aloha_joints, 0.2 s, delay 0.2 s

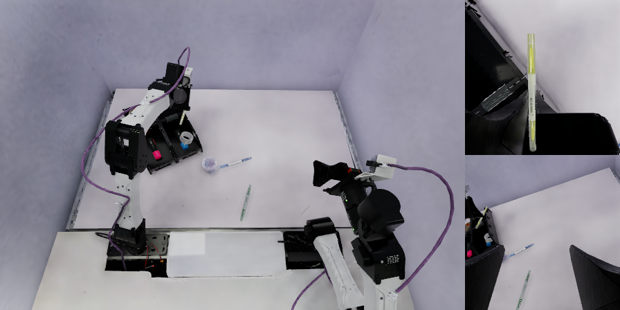R joints 9 11 55 -49 6 23, 136 -286 336, 100 4 -9, 1 -93 -38, 82. L joints -16 123 108 -35 -3 -4, 527 166 134, 63 -12 -77, -18 -98 0, 8. Camera -183 2 942, 51 -3 -86, -2 -100 2
[-0.286, 2.139, 1.880, -0.611, -0.051, -0.069, 0.10, 0.158, 0.198, 0.953, -0.851, 0.103, 0.404, 1.00]

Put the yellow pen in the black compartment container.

[-0.109, 2.341, 2.210, -0.650, -0.125, -0.129, 0.00, 0.158, 0.198, 0.953, -0.851, 0.103, 0.404, 1.00]
